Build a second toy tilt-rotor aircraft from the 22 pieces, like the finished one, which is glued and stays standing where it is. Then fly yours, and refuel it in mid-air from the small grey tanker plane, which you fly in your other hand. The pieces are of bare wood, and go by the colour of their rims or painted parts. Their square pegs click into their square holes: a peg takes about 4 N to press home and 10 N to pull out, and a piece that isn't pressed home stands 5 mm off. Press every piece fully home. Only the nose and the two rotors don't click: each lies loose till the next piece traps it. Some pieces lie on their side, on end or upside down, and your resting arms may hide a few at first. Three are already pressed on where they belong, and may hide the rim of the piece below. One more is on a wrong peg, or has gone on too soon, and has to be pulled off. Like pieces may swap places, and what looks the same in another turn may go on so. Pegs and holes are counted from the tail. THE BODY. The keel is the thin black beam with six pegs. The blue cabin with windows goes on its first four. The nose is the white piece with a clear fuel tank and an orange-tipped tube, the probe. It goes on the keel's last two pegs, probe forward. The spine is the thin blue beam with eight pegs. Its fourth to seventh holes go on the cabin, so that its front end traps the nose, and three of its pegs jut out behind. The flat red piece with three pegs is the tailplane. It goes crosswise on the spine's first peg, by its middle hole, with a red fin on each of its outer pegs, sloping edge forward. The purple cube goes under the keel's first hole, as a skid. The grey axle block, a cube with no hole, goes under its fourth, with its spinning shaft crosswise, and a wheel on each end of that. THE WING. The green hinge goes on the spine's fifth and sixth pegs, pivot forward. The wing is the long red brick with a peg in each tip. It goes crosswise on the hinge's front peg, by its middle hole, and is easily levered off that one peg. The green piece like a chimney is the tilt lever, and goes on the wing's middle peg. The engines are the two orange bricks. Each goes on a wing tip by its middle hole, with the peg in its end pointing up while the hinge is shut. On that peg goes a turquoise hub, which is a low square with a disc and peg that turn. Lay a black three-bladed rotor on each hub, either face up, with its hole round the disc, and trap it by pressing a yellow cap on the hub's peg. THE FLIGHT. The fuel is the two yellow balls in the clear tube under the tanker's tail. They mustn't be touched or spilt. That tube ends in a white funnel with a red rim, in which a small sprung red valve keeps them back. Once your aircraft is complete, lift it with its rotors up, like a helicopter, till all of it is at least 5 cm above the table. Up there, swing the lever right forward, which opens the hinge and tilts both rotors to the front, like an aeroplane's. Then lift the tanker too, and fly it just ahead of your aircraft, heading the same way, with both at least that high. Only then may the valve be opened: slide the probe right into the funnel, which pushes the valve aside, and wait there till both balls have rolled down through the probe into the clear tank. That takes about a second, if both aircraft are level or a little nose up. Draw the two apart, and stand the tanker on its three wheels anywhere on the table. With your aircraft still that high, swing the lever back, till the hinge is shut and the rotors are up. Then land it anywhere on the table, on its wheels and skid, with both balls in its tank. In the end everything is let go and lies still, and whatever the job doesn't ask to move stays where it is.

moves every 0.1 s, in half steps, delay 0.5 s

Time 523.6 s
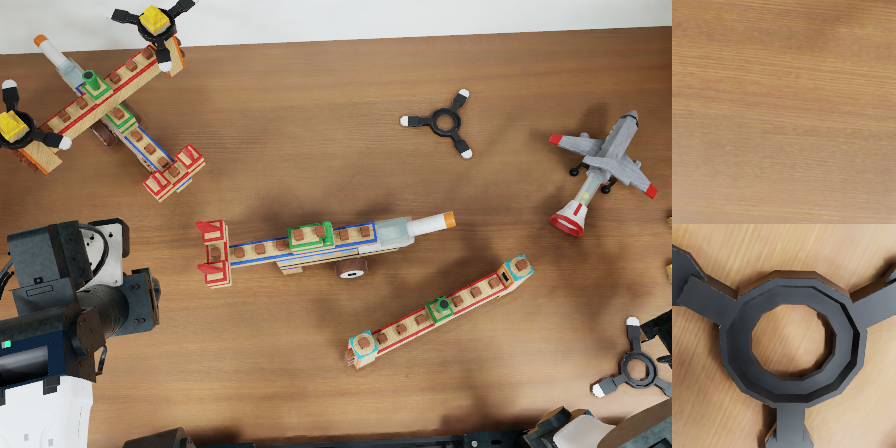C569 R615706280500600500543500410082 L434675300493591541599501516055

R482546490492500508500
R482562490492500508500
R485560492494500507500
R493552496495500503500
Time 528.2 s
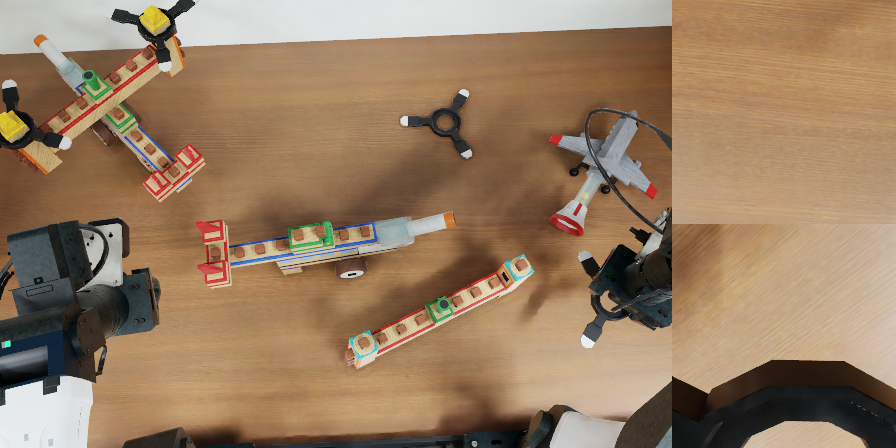C569 R594699305499600500584501446055 L434675300493591541599501516055

R438470510502468499490
R466500498499480498490
R483524492495488497490
R494534492497494497490
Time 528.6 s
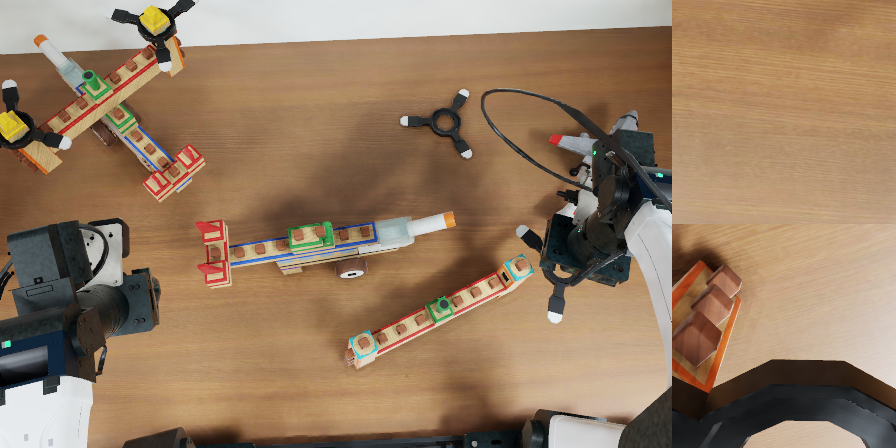C569 R574690312499600500598501478055 L434675300493591541599501516055

R498538500
R498520510502498499490
R499508514506498499490
R498502510
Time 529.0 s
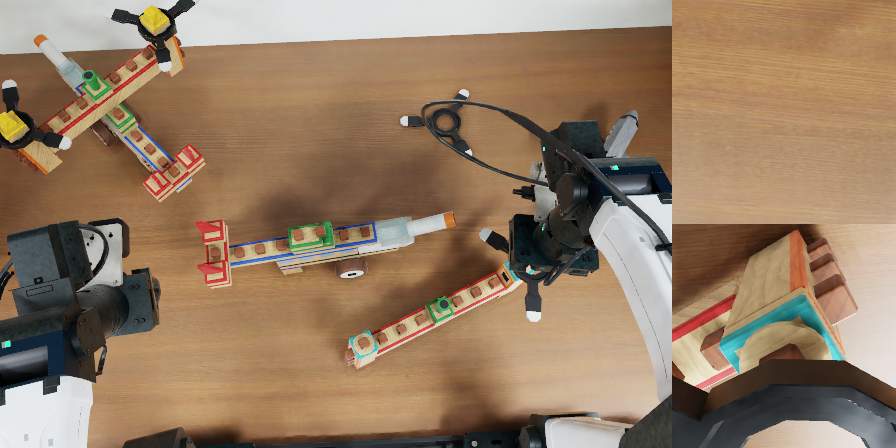C569 R566689311499600499600500491055 L434675300493591541599501516055

R499500504
hold
hold
hold
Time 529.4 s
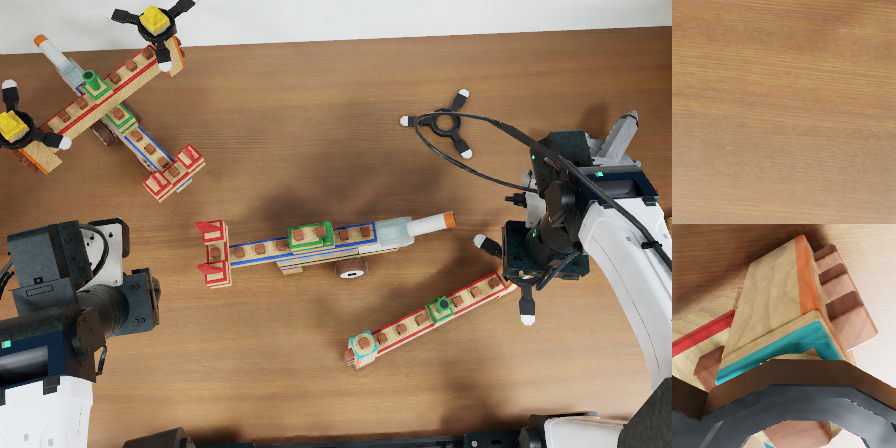C569 R566693312500600499600500492055 L434675300493591541599501516055

R498502500498498500490
R499508496
R500514498
R500520498
R501514504
R500510508502498500490
R500504508
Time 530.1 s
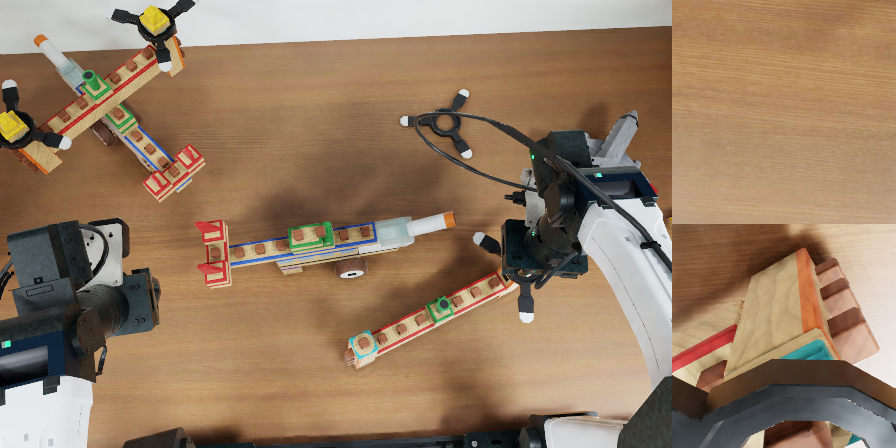C569 R566694312500600500600500492055 L434675300493591541599501516055

R499502504
hold
hold
hold
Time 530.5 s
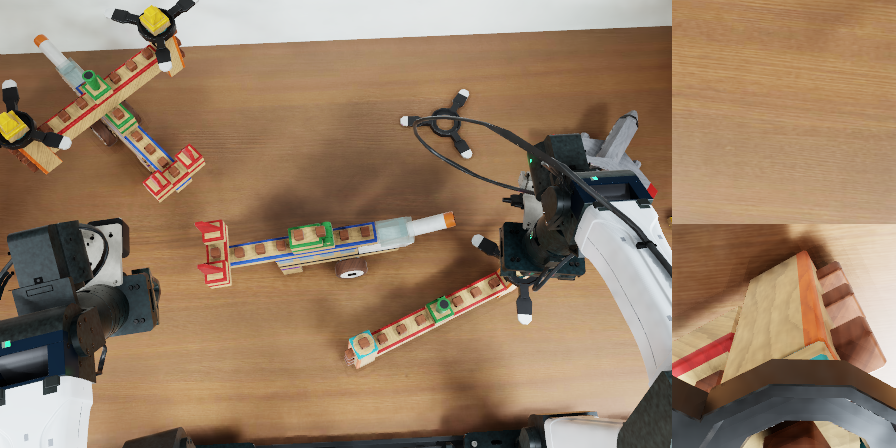C569 R566696313500600500600500492055 L434675300493591541599501516055

hold
R500504500498500500490
R500508500
R500510498496500499490
R500510498494500499490
R500506498
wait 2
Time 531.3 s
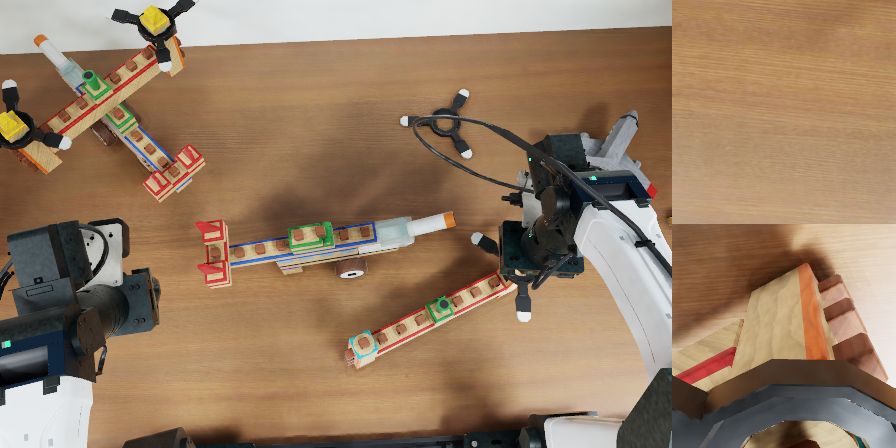C569 R566697314500600501600500493055 L434675300493591541599501516055

hold
hold
hold
R500502500498500500525
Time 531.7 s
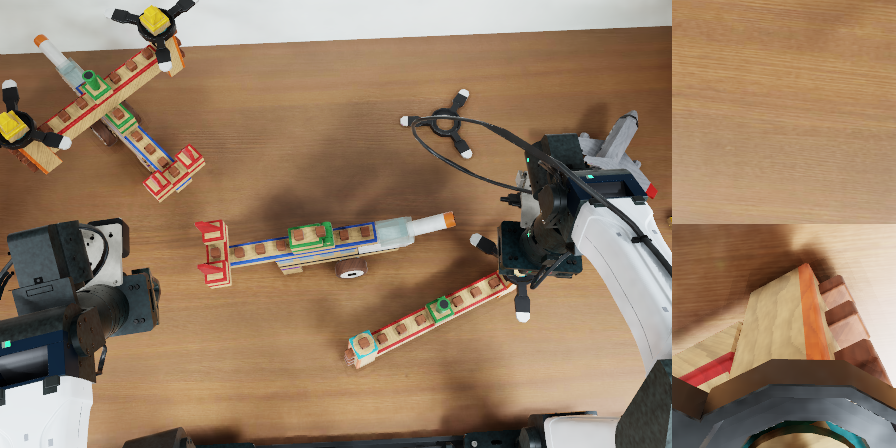C569 R566698314500600500600500493055 L434675300493591541599501516055

R500502500498500500525
R500502500500500500521
R500494502
R500492500
R500492500
R500476508508500502500
R501460515512500503500
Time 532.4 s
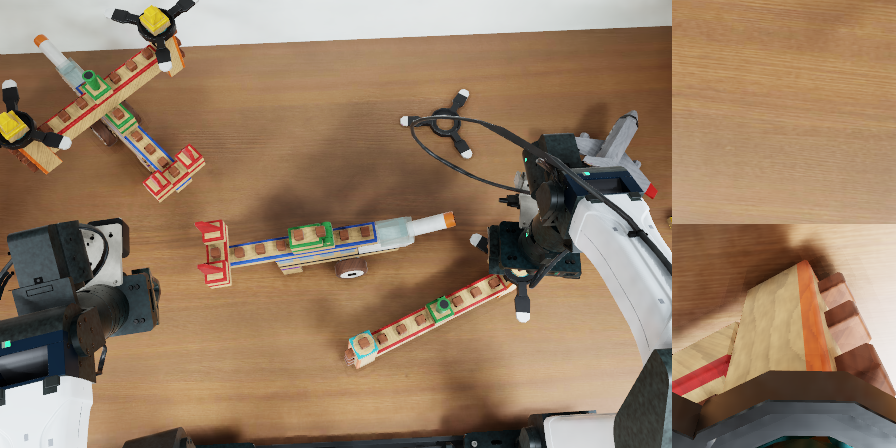C569 R566699313500600497600500493079 L434675300493591541599501516055

R498432524514500501500
R498406534518500502500
R498412524514500503500
R500432508506500501500
R501462496500500502500
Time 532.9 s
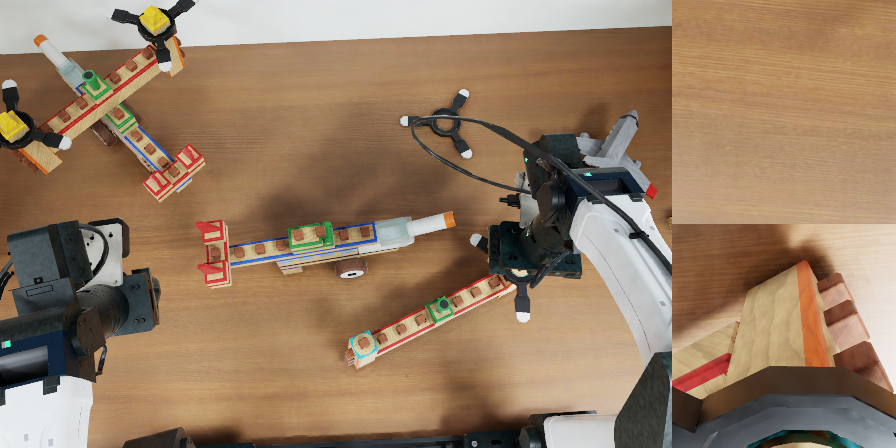C569 R566698313500600498600500493079 L434675300493591541599501516055

R501478496500500502500
R500486502
R500486508
R500486510
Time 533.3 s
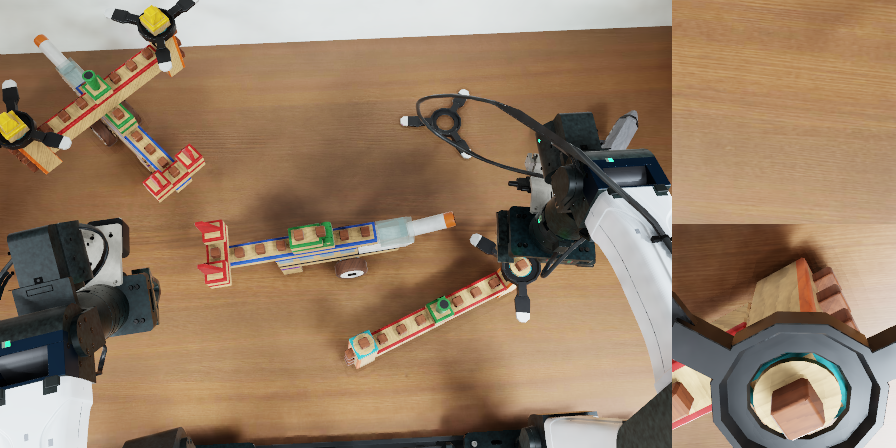C569 R566686314500600501600500493079 L434675300493591541599501516055

R500486510
R500486510
R500486510
R500488508
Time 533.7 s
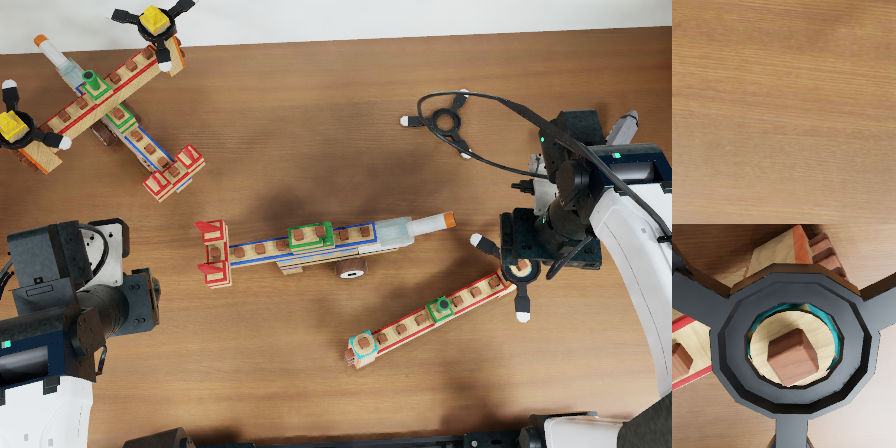C569 R566684312500600497600500493079 L434675300493591541599501516055

R499492506
R497496503
R500498502
hold
hold
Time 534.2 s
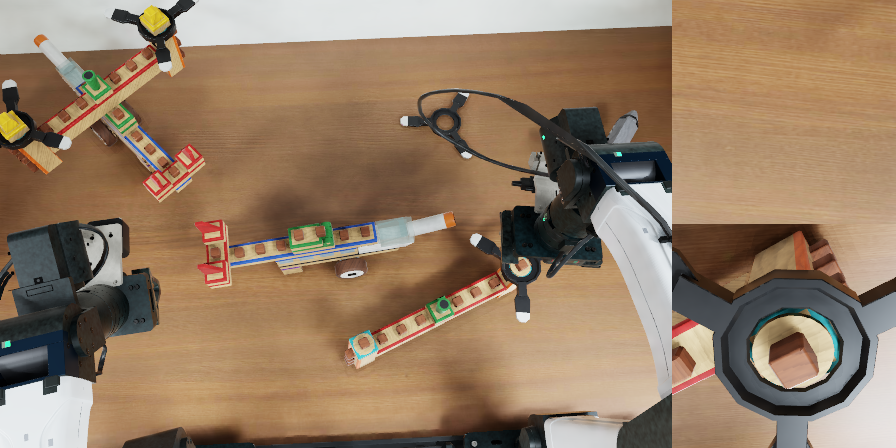C569 R566683313500600499600500493079 L434675300493591541599501516055

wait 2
R501490506502502500500
R503480513504502501500
R520478521502512500500
R534484522498520500500
R564492534496540501478
R588498545494556501478
